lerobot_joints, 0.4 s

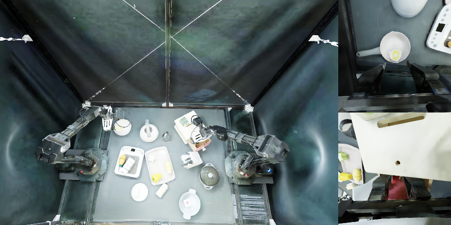R joints -38 -7 45 21 33 8, 158 -181 60, 4 37 -93, 49 -82 -30, 24. L joints 70 -12 41 -14 56 70, 246 343 92, 1 -23 -97, -99 -13 2, 61. Camera -219 -10 1237, 44 0 -90, 2 -100 1
{"right_j1.pos": -37.5, "right_j2.pos": -6.5, "right_j3.pos": 45.1, "right_j4.pos": 21.2, "right_j5.pos": 33.4, "right_j6.pos": 8.2, "right_grip.pos": 39, "left_j1.pos": 70.4, "left_j2.pos": -11.8, "left_j3.pos": 40.9, "left_j4.pos": -14.0, "left_j5.pos": 56.3, "left_j6.pos": 69.9, "left_grip.pos": 100}

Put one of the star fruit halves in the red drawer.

{"right_j1.pos": -37.6, "right_j2.pos": -6.3, "right_j3.pos": 45.2, "right_j4.pos": 22.0, "right_j5.pos": 33.4, "right_j6.pos": 7.6, "right_grip.pos": 63, "left_j1.pos": 70.3, "left_j2.pos": -11.8, "left_j3.pos": 40.8, "left_j4.pos": -14.0, "left_j5.pos": 56.3, "left_j6.pos": 69.9, "left_grip.pos": 100}
